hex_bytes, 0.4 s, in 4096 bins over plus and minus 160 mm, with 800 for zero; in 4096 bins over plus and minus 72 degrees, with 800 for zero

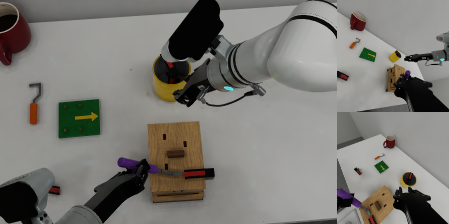R 30 661 330, -35 89 28, 57 -3 82, 28. L -48 637 174, 46 56 69, 75 -66 4, 14. Camera 795, 0 92 39, 100 0 0

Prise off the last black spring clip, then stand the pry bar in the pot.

49852265A9347AC5898AB800800800800800800FFF
